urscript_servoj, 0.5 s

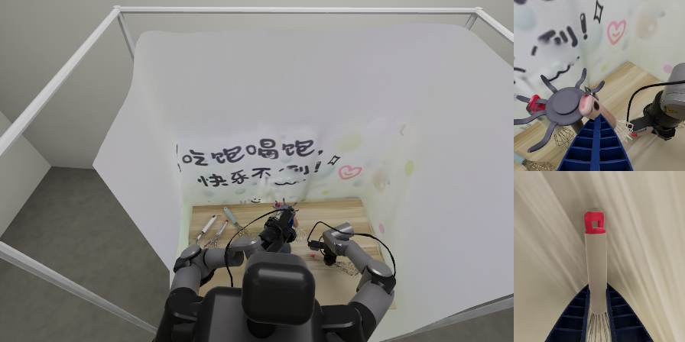R joints -50 -50 59 -63 113 -69 43, 398 -338 23, -2 -7 -100, 95 -31 0, 17. L joints -55 19 -46 -128 9 91 45, 418 -102 384, 75 -47 -46, -53 -85 0, 0. Camera -106 18 1350, 62 3 -78, 7 -100 2
servoj([-0.8803, -0.8644, 1.0333, -1.1041, 1.9807, -1.2003, 0.7488]) # right
rq_move(212) # right
servoj([-0.9534, 0.3390, -0.7945, -2.2401, 0.1484, 1.5846, 0.7893]) # left
rq_move(255) # left

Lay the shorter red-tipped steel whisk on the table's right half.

servoj([-0.8803, -0.8632, 1.0345, -1.1024, 1.9820, -1.2003, 0.7478]) # right
rq_move(255) # right
servoj([-0.9556, 0.3371, -0.7923, -2.2422, 0.1459, 1.5798, 0.7885]) # left
